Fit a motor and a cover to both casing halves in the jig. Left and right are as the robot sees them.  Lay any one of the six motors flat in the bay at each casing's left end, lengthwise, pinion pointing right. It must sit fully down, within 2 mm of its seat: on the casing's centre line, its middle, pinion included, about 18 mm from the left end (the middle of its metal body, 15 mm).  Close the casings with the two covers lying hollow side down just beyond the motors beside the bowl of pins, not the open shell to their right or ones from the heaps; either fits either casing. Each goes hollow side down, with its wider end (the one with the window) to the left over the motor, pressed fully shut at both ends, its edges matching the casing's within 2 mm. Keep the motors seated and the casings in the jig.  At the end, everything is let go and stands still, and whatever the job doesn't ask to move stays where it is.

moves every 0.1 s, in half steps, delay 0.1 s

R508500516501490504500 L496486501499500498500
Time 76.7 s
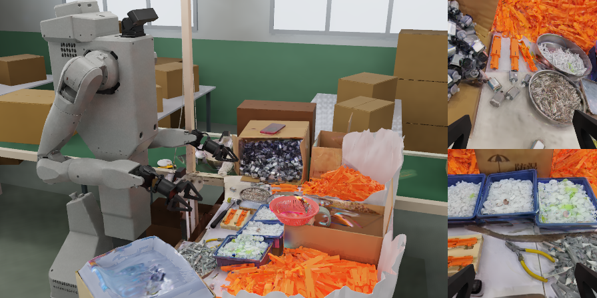C520 R472690616588536468465502406089e325678676 L511693731586539468480469407089e356677763

R518498532502480506500 L491480499499500496500
R534496558502460510500 L481450500497500492500e487492553
R547490572500448513500 L475426501494500489500e481488573
R554488580497440516500 L465394502496504482500
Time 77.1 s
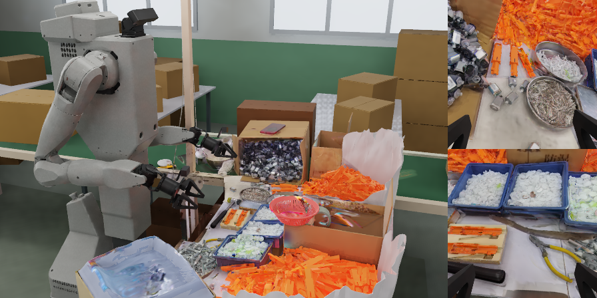C520 R476692627590542487484504401089e325679668 L508686731588535468480467408089e353676766

R556488580495440515500 L462380512497502480500
R558490583493436515460e571504343 L456372507493500479500e466474548
R559490587491434516460e593498339 L455366505490500478500e471476555
R562488584486434516471e616490339 L455368504493504479500
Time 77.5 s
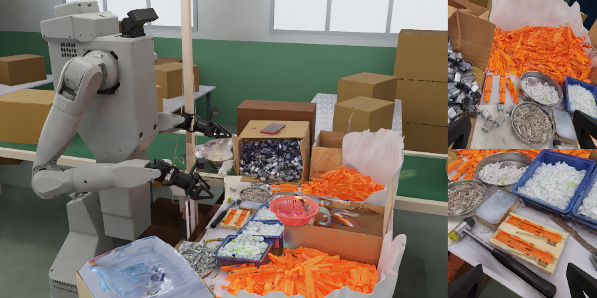C520 R485691645583551523525504403064e333681644 L501660733592520467475466409089e348672776

R565490591486430516491e640480341 L458374507495502481500
R566490595485428516500e657472350 L466392506494500483500
R568492599483424517500e676464358 L470410506495500485500e494490530
R565492591480426516500e678460374 L481440505497500491500e501494533
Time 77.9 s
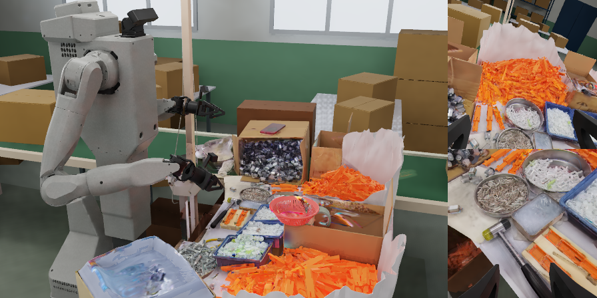C520 R492691660569557545553503415044e348680626 L493634735594504465469466411089e344668782

R562492584479428514500e679456389 L486466497498502494500
R554494568479438512500e662456406 L494490496
R547494555480448509500e642458421
R537492533484460508500e610464439 L502506499e505500513
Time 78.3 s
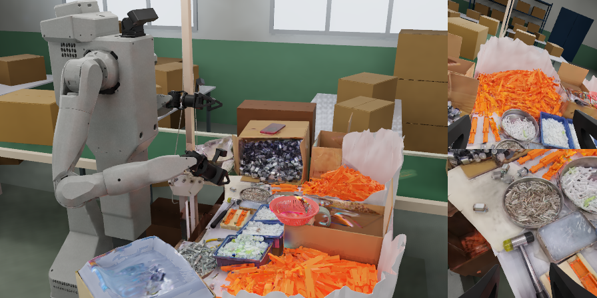C520 R498691671553562558572503431044e364677616 L491626735593500465466467412089e344668786

R531492514489474504500e578472457 L502506499e507502512
R525490498492488501500e546482473 L501506496
R516490486 L501504497
R503496490
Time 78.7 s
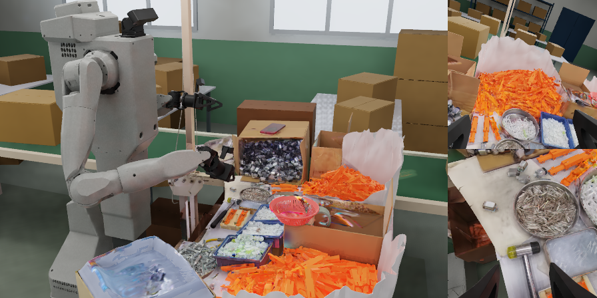C520 R502690675542567562582502442044e377673610 L491627735594500465467466412089e345668787

R501500496
R501500496
hold
hold
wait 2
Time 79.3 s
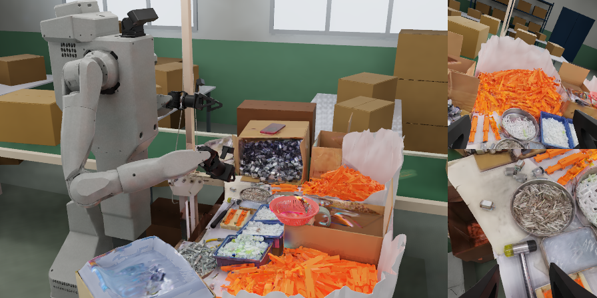C520 R502690674543567561581501442044e377673609 L491627735594500465467466412089e345668787

hold
R500500513498490501500
R501502525496478501500
R506504547494458502500
R519504553492448501500
R525504557489444500500
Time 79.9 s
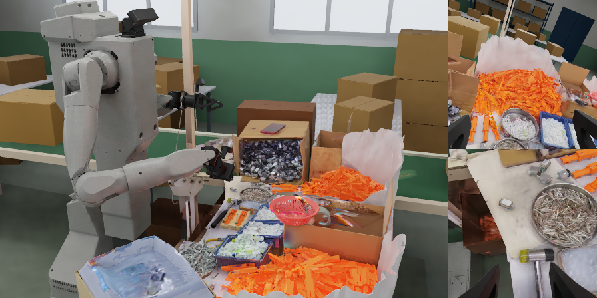C520 R500693682528569567591502459044e384671607 L491627735594500465467466412089e345668787

R524498542491460499500e587474500
R522500556491454499500e593476511
R519504563491446499500
R519500546495462498500
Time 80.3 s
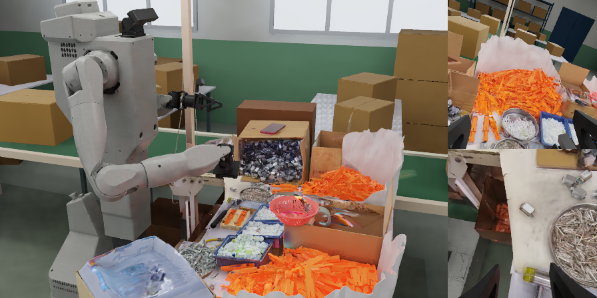C520 R500697693500574567600503496044e403665608 L491627735594500465467466412089e345668787

R524494549494462496500
R515504558492448496500
R518514574488440496500
R522498586492440495500
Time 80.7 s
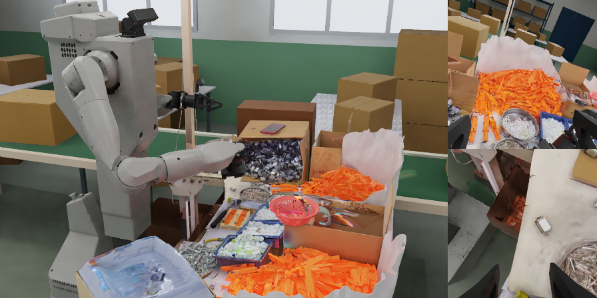C520 R501701701482578561597502525044e417661613 L491627735594500465467466412089e345668787

R523496581493440492500
R520518563495454493500e582460558
R515538548496466495500e563466545
R511540519497484499500
